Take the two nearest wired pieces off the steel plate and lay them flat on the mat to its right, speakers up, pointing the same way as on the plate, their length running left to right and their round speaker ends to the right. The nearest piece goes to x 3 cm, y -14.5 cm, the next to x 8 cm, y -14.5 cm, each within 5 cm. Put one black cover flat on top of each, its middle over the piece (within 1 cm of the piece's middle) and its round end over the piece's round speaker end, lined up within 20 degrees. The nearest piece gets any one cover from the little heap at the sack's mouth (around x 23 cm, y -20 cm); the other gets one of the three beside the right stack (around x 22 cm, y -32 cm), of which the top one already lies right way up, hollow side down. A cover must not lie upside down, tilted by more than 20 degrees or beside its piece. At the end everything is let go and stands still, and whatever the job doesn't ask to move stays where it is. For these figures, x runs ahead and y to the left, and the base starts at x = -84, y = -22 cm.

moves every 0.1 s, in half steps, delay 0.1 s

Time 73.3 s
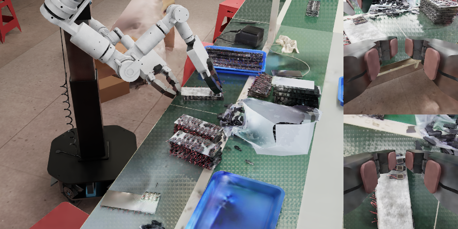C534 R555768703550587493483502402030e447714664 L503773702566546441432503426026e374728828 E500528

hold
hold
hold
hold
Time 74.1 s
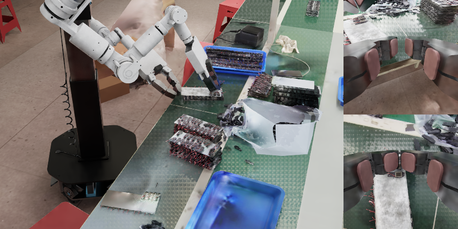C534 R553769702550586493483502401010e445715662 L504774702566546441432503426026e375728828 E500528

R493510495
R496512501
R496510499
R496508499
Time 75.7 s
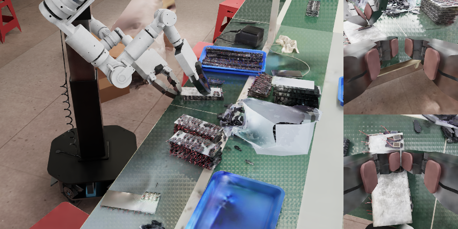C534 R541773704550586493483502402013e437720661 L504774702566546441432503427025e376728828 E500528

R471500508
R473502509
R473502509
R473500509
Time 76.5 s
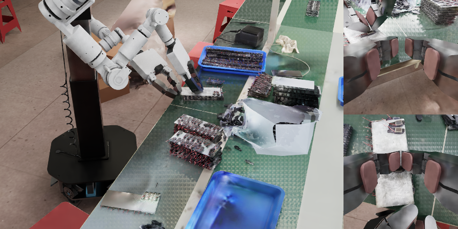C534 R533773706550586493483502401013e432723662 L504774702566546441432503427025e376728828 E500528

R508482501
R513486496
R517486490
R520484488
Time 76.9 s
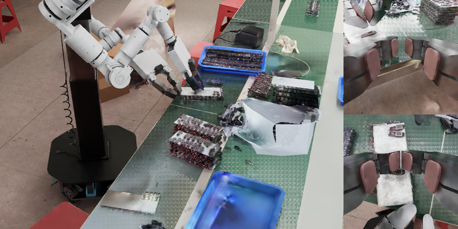C534 R534770706550586493483502401013e435721662 L504774702566546441432503427025e376728828 E500528

R523490493500502500506
R529494496500502500506
R528496500500502500500
R529496498
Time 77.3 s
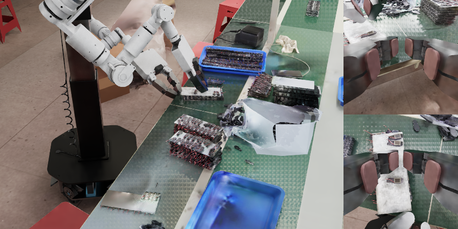C534 R539768704549587492482501402019e438719663 L504774702566546441432503427025e376728828 E500528

R529494498500504500500
R526494499
R526496499500502500506
R527498495500502500506
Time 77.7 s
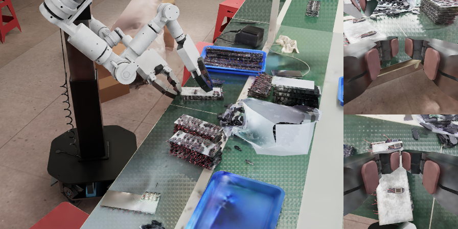C534 R545768703549587491480501402021e442717664 L504774702566546441432503427025e376728828 E500528

R529496496500502500500
R529496496500504500500
R529496498
R525496497
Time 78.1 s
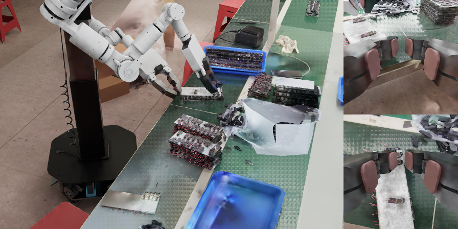C534 R551767702549587490478501402025e445715665 L504774702566546441432503427025e376728828 E500528

R523496497500502500506
R523498497500504500506
R521498497
R518498498
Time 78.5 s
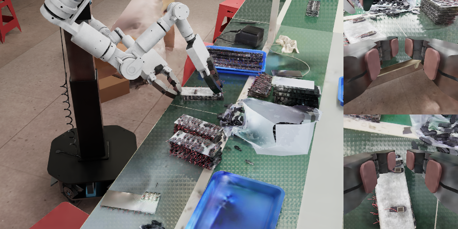C534 R556767702549587489476501403031e448712666 L504774702566546441432503427025e376728828 E500528

R516496498
R514496498500502500500
R512498500
R512498500
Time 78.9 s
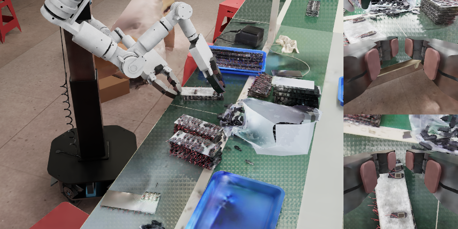C534 R559766701549587489476501403030e450711667 L504774702566546441432503427025e376728828 E500528

R510498497
R510498497500502500500
R510500499
R506500501
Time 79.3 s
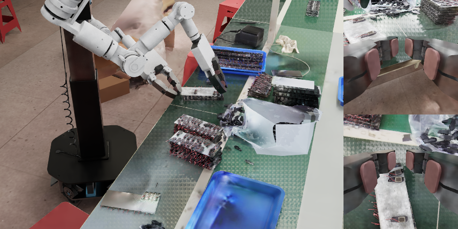C534 R561766701549587488475501403031e451710667 L504774702566546441432503427025e376728828 E500528

R500500500
R498502502
R496504501
R496504501
R496504501
R496504501
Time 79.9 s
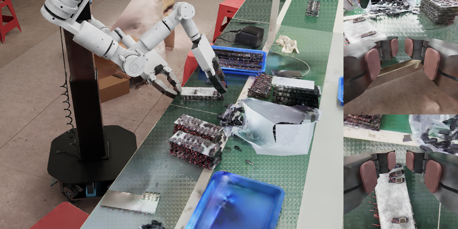C534 R561767701549586488474501403031e451710667 L504774702566546441432503427025e376728828 E500528

R498504502
R498502502
R496502501
R496504501
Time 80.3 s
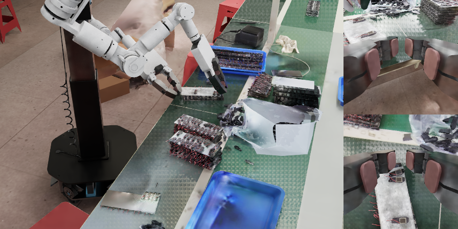C534 R561767701549586488474502403031e451710667 L504774702566546441432503427025e376728828 E500528

R496504501
R496504501
R498504502
R498502502
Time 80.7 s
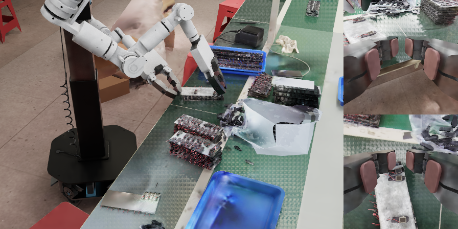C534 R560768701549587488474502403031e450711667 L504774702566546441432503427025e376728828 E500528

hold
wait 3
R489504495500500500482
R479510489500500500482
R475512489
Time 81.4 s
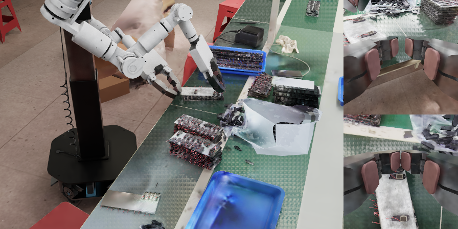C534 R559768702549586489475502403011e449712667 L504774702566546441432503427025e376728828 E500528

R481510490
R489512495
R494514499
R494512499500498500505
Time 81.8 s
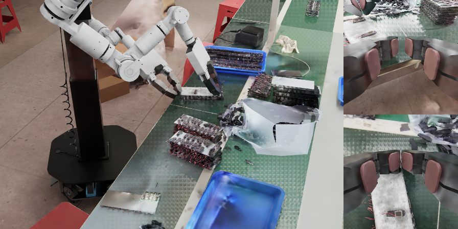C534 R555771700549586489474502403012e446714665 L504774702566546441432503427025e376728828 E500528

R496508499
R494506503
R489504509
R487502508
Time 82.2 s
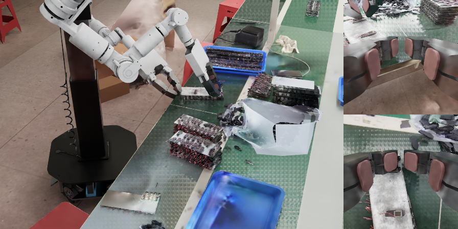C534 R554773700549586489475502403011e444715664 L504774702566546441432503427025e376728828 E500528

R487502506
R487502508
R485500508
R481500510
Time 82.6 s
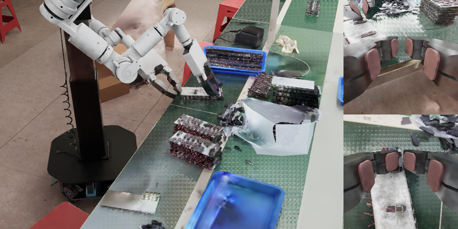C534 R552773702550586489475502403013e443716665 L504774702566546441432503427025e376728828 E500528

R477500509
R477500509500500500507
R477500509
R485500506
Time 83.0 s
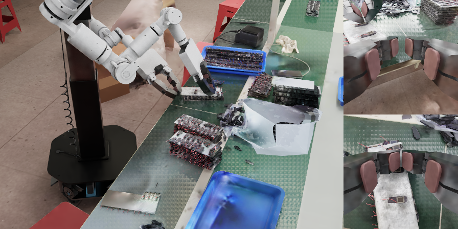C534 R547773703550586489475502403012e441718665 L504774702566546441432503427025e376728828 E500528

R494500503500500500506
hold
R504488501
R510478499
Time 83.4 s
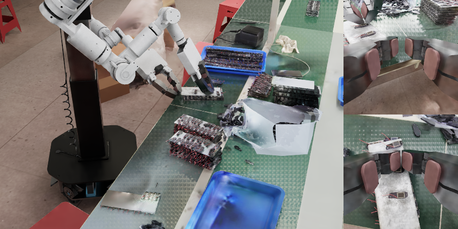C534 R546773704549586489475502403013e440718666 L504774702566546441432503427025e376728828 E500528

R508482499
R511486495
R517486490
R520484486
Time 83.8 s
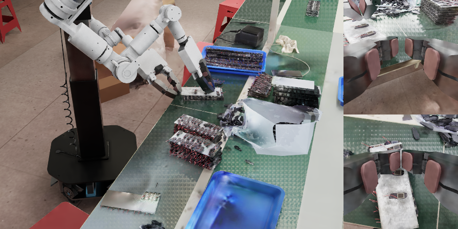C534 R547770704549586489475502403013e442717666 L504774702566546441432503427025e376728828 E500528

R513490494500500500519
R506496501500500500519
R501500504500500500506
R503500504
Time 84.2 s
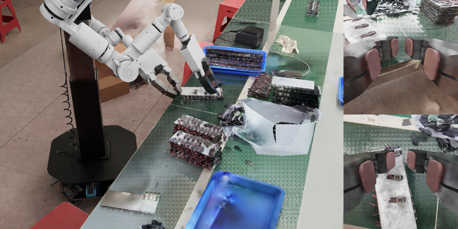C534 R549768703549586489475502403030e444715666 L504774702566546441432503427025e376728828 E500528

R503498504
R501498504
R501500504
R501500504
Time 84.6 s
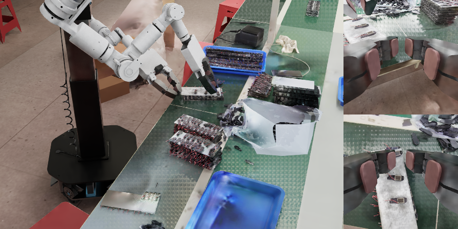C534 R550768703549586489475502403031e444715667 L504774702566546441432503427025e376728828 E500528

R503500504
R503498504
R501498504
R501500504
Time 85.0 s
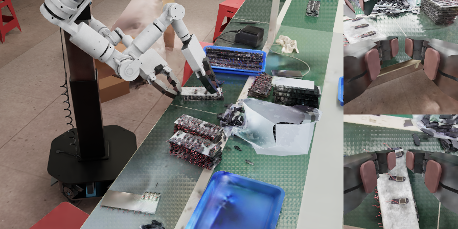C534 R550768704549586489475502403031e445715667 L504774702566546441432503427025e376728828 E500528

hold
hold
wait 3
R499490494498506498500 L498496504
R500480486498512498500 L493494507
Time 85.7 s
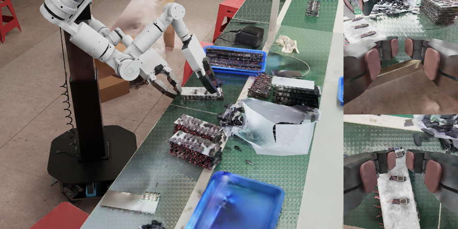C534 R550768704549586489475502403031e445715668 L504774702566546441432503427025e376728828 E500528

R500474486500512498500 L491494509
R500474486500512498500 L491492507
R499480490500508498500 L491494505
R498486488498508498506 L494490503
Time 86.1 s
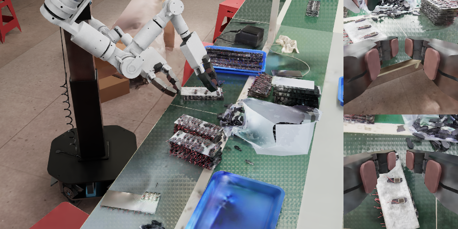C534 R550764701549585483466501406031e446713670 L503772704566546441432503426025e375729830 E500528

R497488477498512498506 L496484503
R497488475499514496500 L498478502
R497488475499514496500 L496478501
R497488477500512498500 L496480501
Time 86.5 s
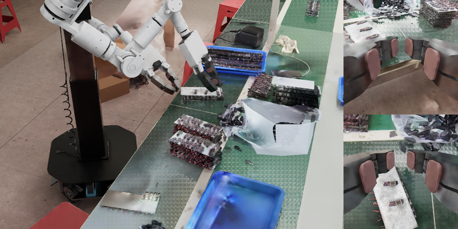C534 R550761696549584478457502410036e447712671 L502769704566546441432503426025e375729831 E500528

R498492484500510500500 L498486502
R498494482498508498506 L498486502500500500507
R497494477498508498506 L498486502500500500507e491498491
R495496473500510498500 L498484502e489498491
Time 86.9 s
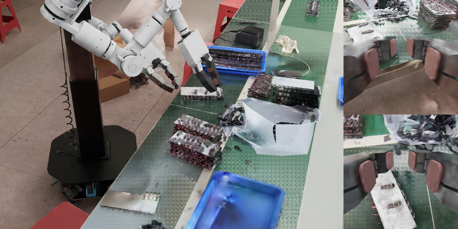C534 R549759692549583474451502413041e447712672 L502766705566546441432503427029e374729831 E500528

R496496471500510498500 L496484501500500502505
R496496471498510498500 L498484502
R498496471498510498500 L498484500
R497496473500508500500 L498486502
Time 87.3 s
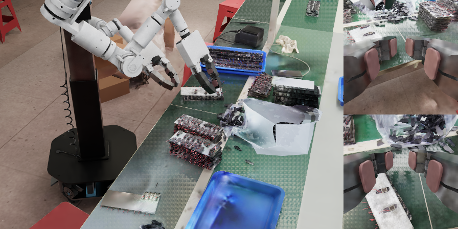C534 R548758687548582470445502417042e447712671 L501763705566547441432503426028e374729830 E500528

R497498479500506500500 L498488502500500498506
R499496480498508498505 L501488508e492500497
R499494476498510498505 L502486514
R499492474498510498500 L504484517500500502508
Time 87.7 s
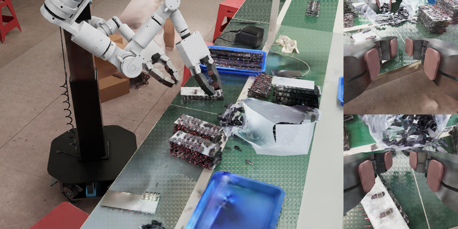C534 R548757682547582467440502420046e447712670 L501760706566546441432504427030e374729830 E500528

R500492472498510498500 L506484517500500500505
R500492472498508500500 L506482517
R500494472500508500500 L504486517500500500505
R499494476500510498500 L504486515
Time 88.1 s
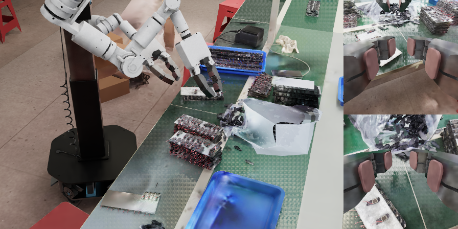C534 R547756676545581463435502424047e448712670 L502757710566547441432503426036e374730832 E500528

R497496475498510498505 L504484515
R495498473498508498505 L504484517500500500505
R495500473498508500500 L506484517500500500509e498500502
R498500471498510498500 L506484517e496500501
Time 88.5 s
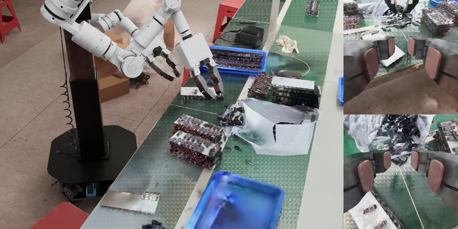C534 R547755671544580459430502429051e448712669 L503754714566547441432503427038e375730834 E500528

R496502471498510498500 L506484517
R494502471498510500500 L504484517
R495500473500510500500 L504486517
R497498473500510498506 L506484517500500500505
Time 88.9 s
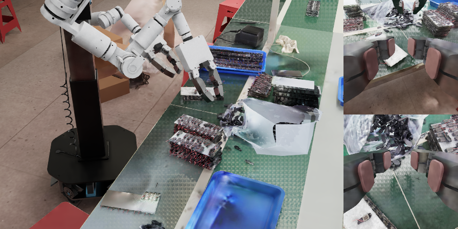C534 R546756665541579455424502434051e448712668 L504751717566547441432503426038e376730835 E500528

R500498472498510498506 L506484517500500500508
R500498470498510500500 L506482517
R500498472498510500500 L504484517
R500498472498510498500 L506484517
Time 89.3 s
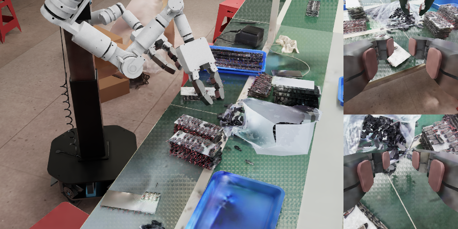C534 R545756659539578451420502440057e449711667 L505748720566547441432503426044e378730837 E500528

R498498471498510498500 L506484519
R499498474498510500500 L504486515
R499502478498510500500 L504484517500500500508
R499502478498512498500 L506482519500500500505
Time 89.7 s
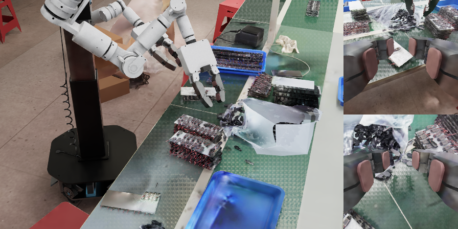C534 R545756653535577447416502447057e450711667 L505745724566547441432503427045e379731839 E500528

R499502478498512498500 L508482519
R501502480498510500500 L506484517500500498505
R500504482498508500500 L504486517
R500502486498508500500 L502488514
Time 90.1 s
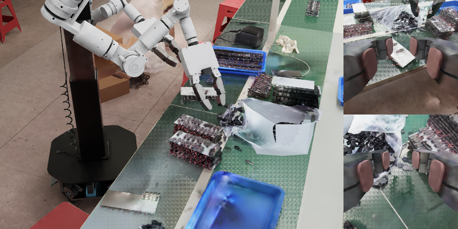C534 R545756648531576443411502454057e451710667 L507742727566546441432503427045e381731841 E500528

R498502486498508500500 L504488513
R499500490 L503492508
R499504492500504500500 L501496504e497498494
R501506490500506500500
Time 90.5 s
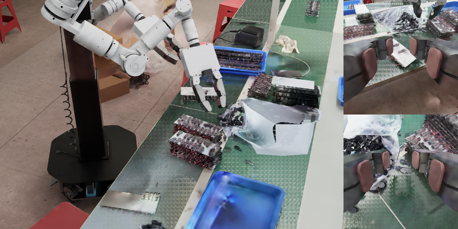C534 R544757646529575441409502458057e452709667 L507740730566546441432504427045e382731843 E500528

R501506490498506500500
R501504490
R499504494500504500500
R499504494
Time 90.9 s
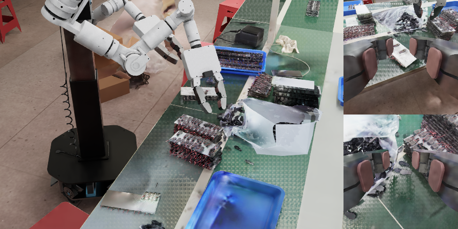C534 R545758644527575440408502462057e453708668 L508740730566546441432504427045e381731842 E500528

R501504494
R501504494498502500500
R501502494
R501502496500504500500
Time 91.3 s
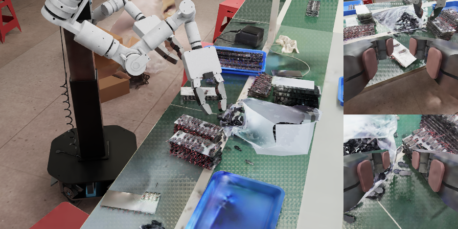C534 R545759642526575439407502463057e453708668 L508740730566546441432504427045e381731842 E500528

R501502496
R501502496
R499502496
R499502496500502500500
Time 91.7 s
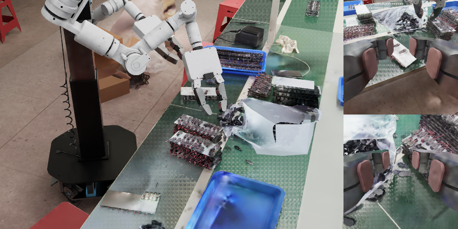C534 R545759642525574438407502465057e454708668 L508740730566546441432504427045e381731842 E500528

R501502496
R501502496500502500500
R501502496
R501502496498502500500
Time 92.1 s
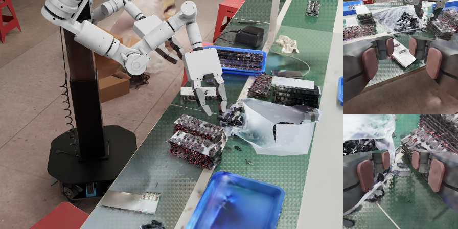C534 R545760641525575438406502466057e454708668 L508740730566546441432504427045e381731842 E500528

R501502496
R501502496500502500500
hold
hold
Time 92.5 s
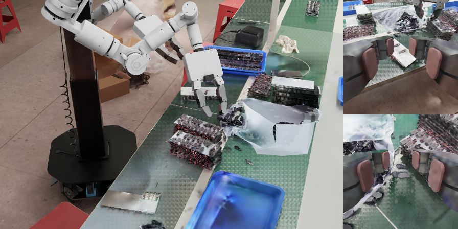C534 R545761640524574437406502467057e454707668 L508740730566546441432504427044e381731842 E500528

hold
hold
hold
hold
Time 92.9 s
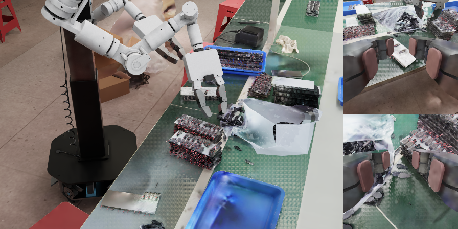C534 R545760640524574437406502467057e454707668 L508740730566546441432504427044e381731842 E500528

hold
hold
hold
hold
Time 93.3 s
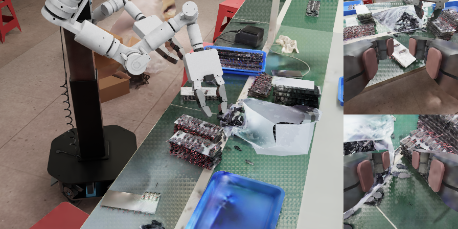C534 R545760640524574437406502467057e454707668 L508740730566546441432504427045e381731842 E500528

hold
hold
hold
hold
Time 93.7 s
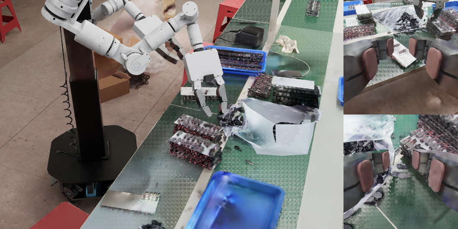C534 R545760640524574437406502467057e454707668 L508740730566546441432504427045e381731842 E500528

hold
hold
hold
hold
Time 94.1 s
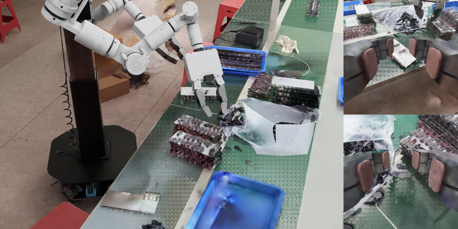C534 R545760640524574437406502467057e454707668 L508740730566546441432504427045e381731842 E500528

hold
hold
hold
hold
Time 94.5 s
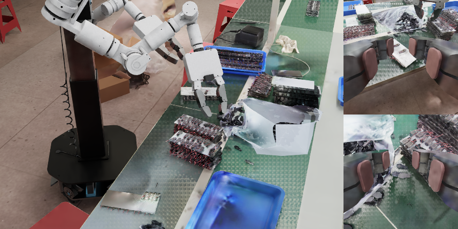C534 R545760640524574437406502467057e454707668 L508740730566546441432504427045e381731842 E500528

hold
hold
hold
hold
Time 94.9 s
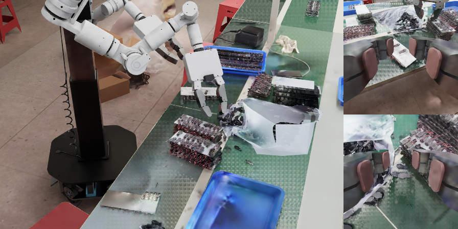C534 R545760640524574437406502467057e454707668 L508740730566546441432504427046e381731842 E500528

hold
hold
hold
hold
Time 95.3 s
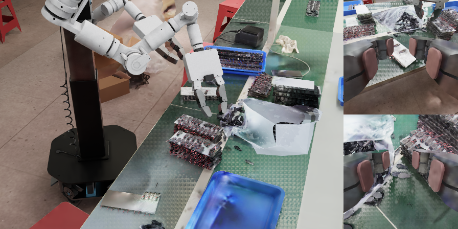C534 R545760640524574437406502467057e454707668 L508740730566546441432504427046e381731842 E500528

hold
hold
hold
hold
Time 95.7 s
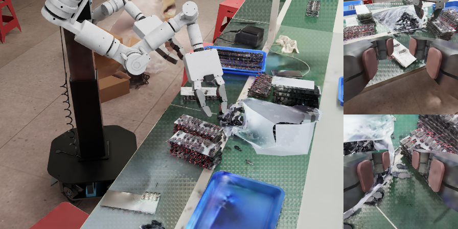C534 R545760640524574437406502467057e454707668 L508740730566546441432504427046e381731842 E500528

hold
hold
hold
hold
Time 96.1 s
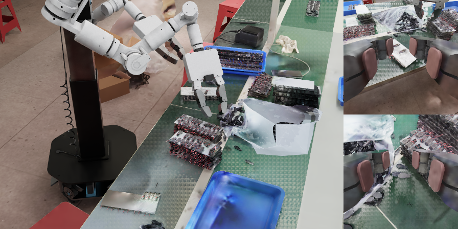C534 R545760640524574437406502467057e454707668 L508740730566546441432504427047e381731842 E500528

hold
hold
hold
hold
